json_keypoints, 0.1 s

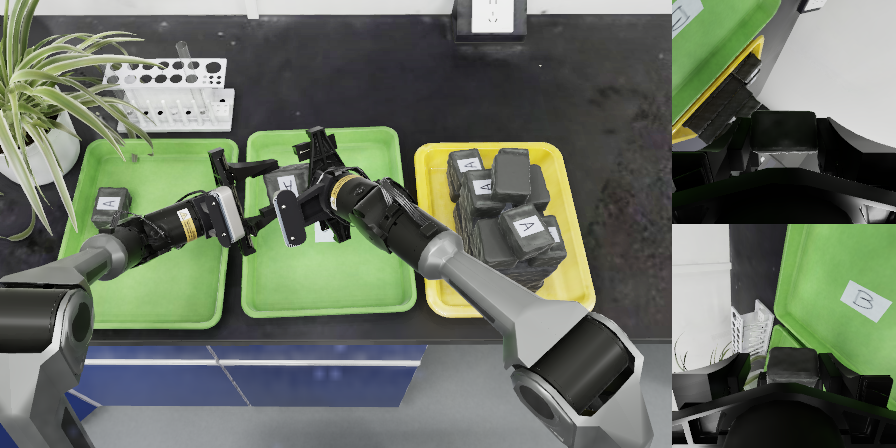R 436 58 192, 63 45 -63, -60 -23 -77, 72. L 431 111 170, 52 -84 -16, 61 23 76, 53. Camera -25 6 896, 48 1 -88, 2 -100 -1
{"right": {"points": [359.5, 4.4, 267.1, 463.2, 68.6, 226.7, 408.2, 47.6, 156.4]}, "left": {"points": [368.9, 211.8, 188.7, 453.3, 119.3, 197.6, 408.5, 102.2, 142.1]}}

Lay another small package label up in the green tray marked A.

{"right": {"points": [343.8, -19.9, 283.7, 449.1, 39.4, 239.9, 389.7, 22.8, 171.5]}, "left": {"points": [359.4, 243.5, 189.3, 439.4, 153.4, 177.2, 418.0, 143.3, 154.5]}}
